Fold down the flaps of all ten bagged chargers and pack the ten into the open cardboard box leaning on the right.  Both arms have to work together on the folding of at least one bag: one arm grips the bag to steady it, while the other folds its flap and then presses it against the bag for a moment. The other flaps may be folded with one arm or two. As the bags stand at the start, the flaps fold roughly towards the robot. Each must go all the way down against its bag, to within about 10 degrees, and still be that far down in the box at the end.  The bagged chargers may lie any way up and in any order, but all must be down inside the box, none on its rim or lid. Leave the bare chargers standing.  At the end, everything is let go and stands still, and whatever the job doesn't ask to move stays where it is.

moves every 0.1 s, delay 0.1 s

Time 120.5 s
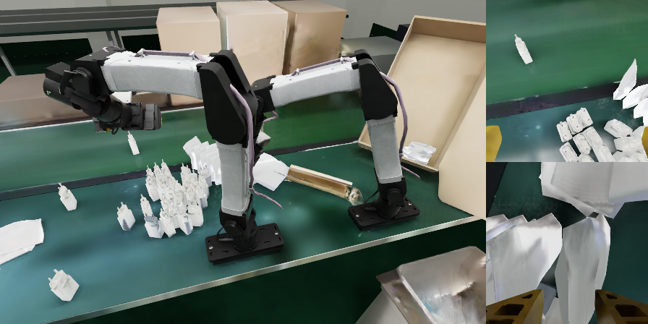C541 R497630397483597517576524439033 L427590396495566575600499508094

R510497495
R509493495
R508491496501499501488
R507491496501499501488
R508491496501499501483
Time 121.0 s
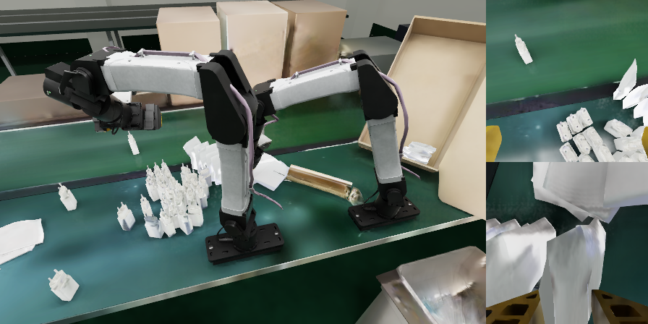C541 R499632397484597517576523439028 L427590396495566575600499508094

R508490496500499501489
R506491497500499501489
R504495498500499500494
R504500497
R504501497
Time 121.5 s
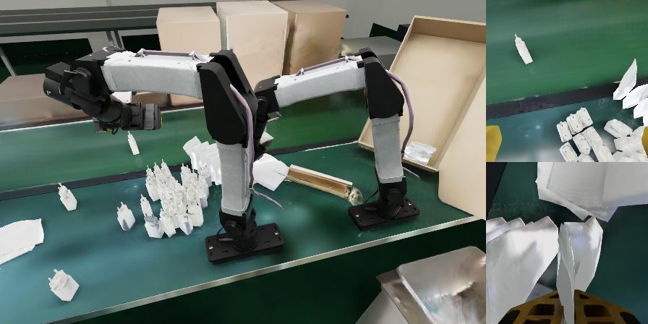C541 R499630397482597518575525439002 L427590396495566575600499508094

R504500498500500499517
R503499498500500500517
R502490498501500501508
R502481497
R499471499504500505500
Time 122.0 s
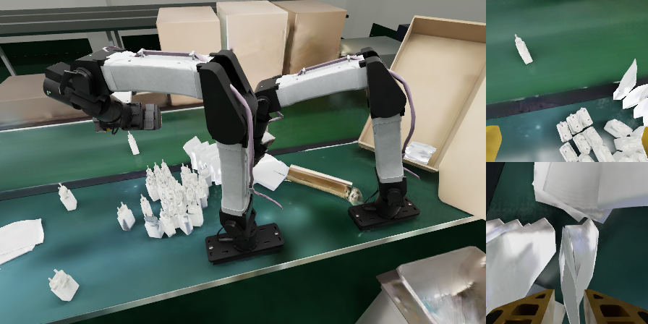C541 R501629397484597518576524439018 L427590396495566575600499508094

R490461502507500510500
R483455506508499512491
R479455511508500512491
R478461511508500511486
R478466509508500511490
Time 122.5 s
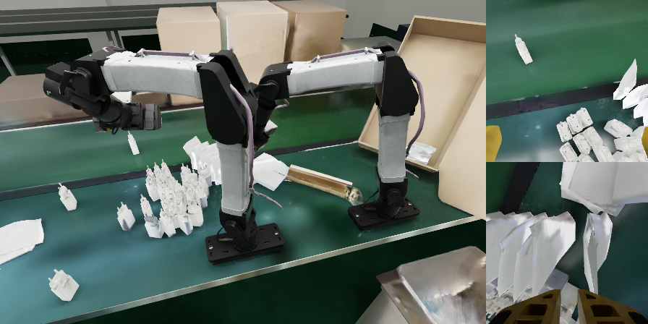C541 R499617398475594524573535441005 L427590396495566575600499508094

R484475506506499508500
R487481503505499506500
R489485501503498504500
R489487500503498504500
R490488500502498504500
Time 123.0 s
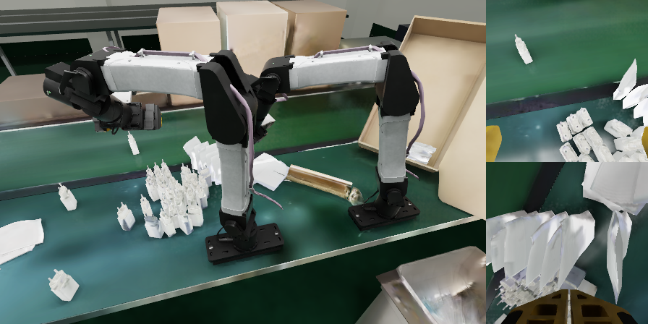C541 R497613400471591529571540442000 L427590396495566575600499508094

R491490499502498503500
R492492499501499503500
R495496500
R498500500
R499501500
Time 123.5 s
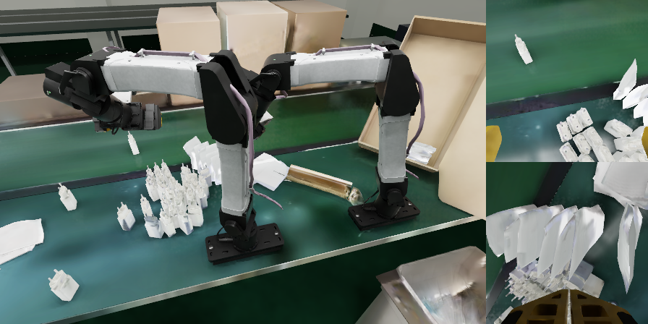C541 R495610400468590530570544444000 L427590396495566575600499508094

hold
R503514501498500498500
R506527501496500495500
R511537499495500492500
R514545496493500490500
R512544495494500492500
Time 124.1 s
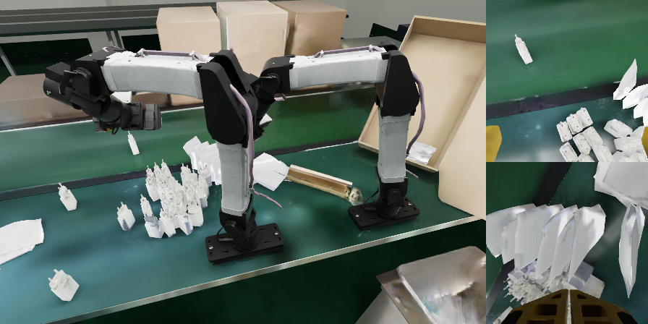C541 R495611400467590530570544444000 L427590396495566575600499508094

R510542495495500493500
R511539496495501493500
R511536496495501494500
R513534495495501494500
R515533493495501494500
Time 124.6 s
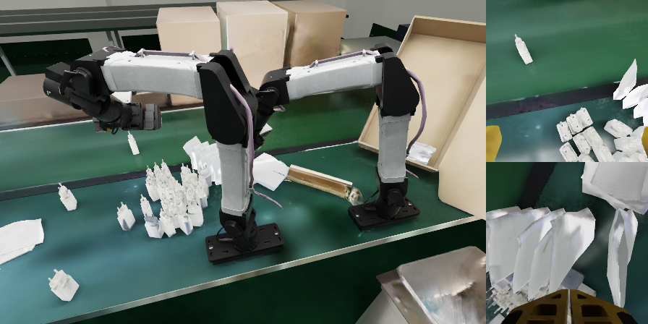C541 R496620399469591528571542444000 L427590396495566575600499508094

R517530491496501494500
R518526490496501495500
R518522489496501496500
R516517489497501498500
R513512491497502499500
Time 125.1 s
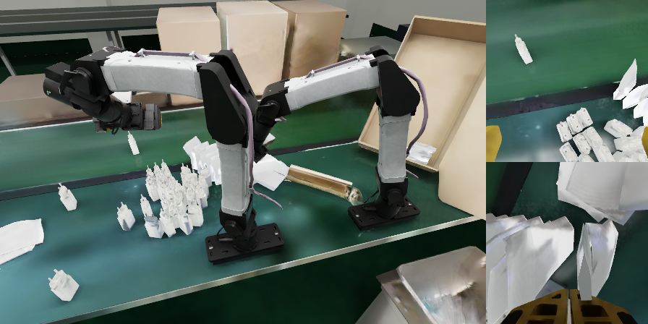C541 R499628398473592527573538444000 L427590396495566575600499508094

R512512493497502498500
R510511496497502498514
R508510498497502498507
R506510499497501498510
R504510500497501498506
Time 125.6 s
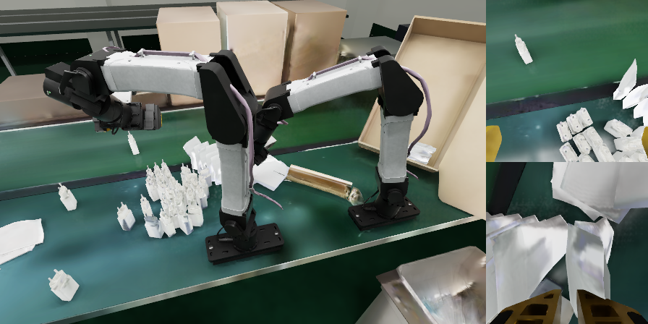C541 R500629397472592527573539443009 L427590396495566575600499508094

R503511502497502498516
R502512503497502498512
R501513502497501498514
R501515501497501497509
R502518501497501497500
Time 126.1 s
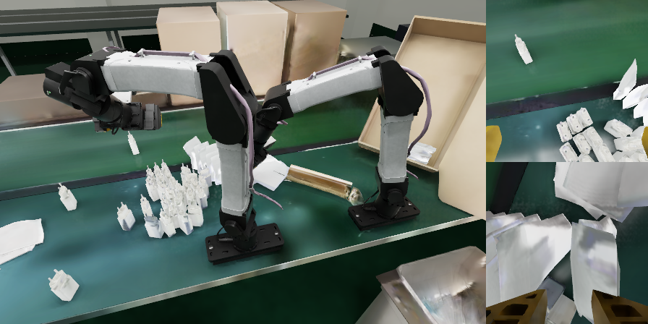C541 R499629397471592527572540443030 L427590396495566575600499508094

R502520501497501497500
R504522500497501496500
R506525500496501495500
R509526499496501495494
R511526497496501494494
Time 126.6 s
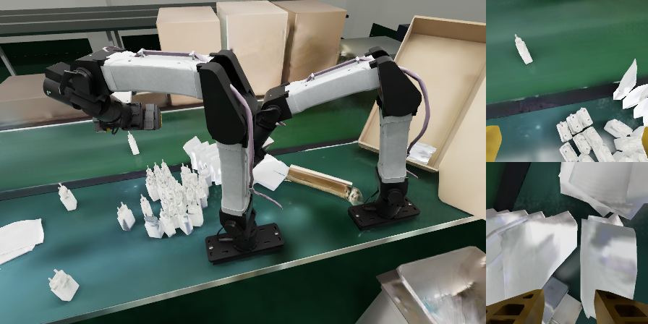C541 R497629397469591528571542444031 L427590396495566575600499508094

R515527495496501494488
R517527494496501494490
R518526494496501493495
R517522496496501494500
R514517497496502495500
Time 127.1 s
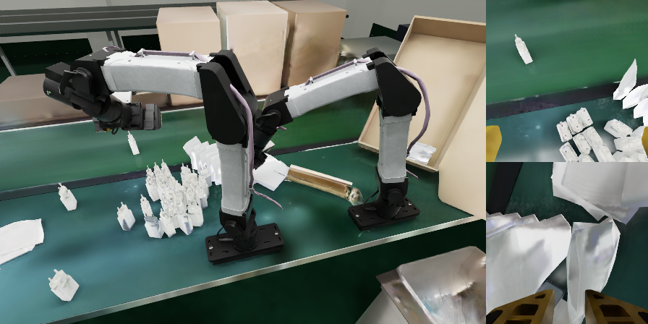C541 R498632397470591528572541443018 L427590396495566575600499508094

R513516497497502495500
R512515497497502496500
R512515497497501496500
R509512498497501497500
R504506498497501498500
